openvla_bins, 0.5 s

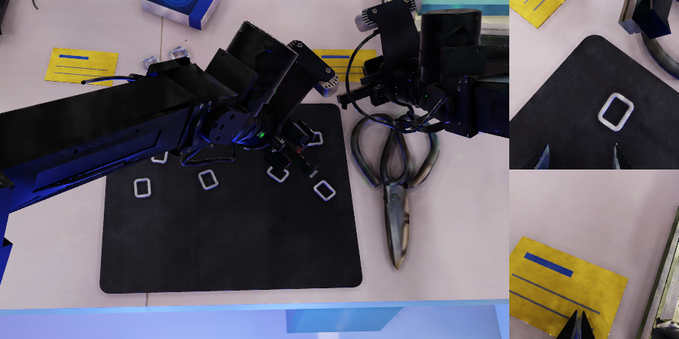R 157 -134 856, -34 -27 90, 91 -35 24, 0. L 36 -48 789, 39 5 92, 66 68 -32, 39. Camera 703, 5 -46 -89

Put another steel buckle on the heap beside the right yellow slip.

128 128 128 128 128 128 0 142 160 114 129 128 127 117
